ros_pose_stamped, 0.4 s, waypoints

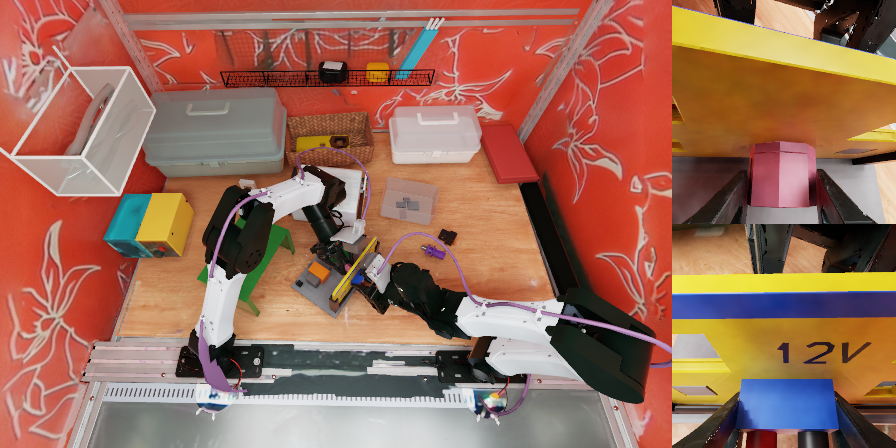R 186 -29 67, 49 71 -51, 82 -57 0, 44. L 217 9 69, -62 -45 -64, -76 55 35, 34. Camera -117 12 845, 51 3 -86, 2 -100 -2
right_pose: {position: {x: 0.1858, y: -0.0290, z: 0.0665}, orientation: {x: -0.769, y: -0.403, z: -0.440, w: 0.230}}
right_gripper: {position: 0.0437}
left_pose: {position: {x: 0.2167, y: 0.0094, z: 0.0692}, orientation: {x: 0.474, y: -0.773, z: 0.033, w: 0.420}}
left_gripper: {position: 0.0337}

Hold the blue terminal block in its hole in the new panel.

right_pose: {position: {x: 0.1857, y: -0.0291, z: 0.0661}, orientation: {x: -0.769, y: -0.403, z: -0.439, w: 0.230}}
right_gripper: {position: 0.0000}
left_pose: {position: {x: 0.2144, y: 0.0096, z: 0.0709}, orientation: {x: 0.453, y: -0.786, z: 0.140, w: 0.396}}
left_gripper: {position: 0.0000}
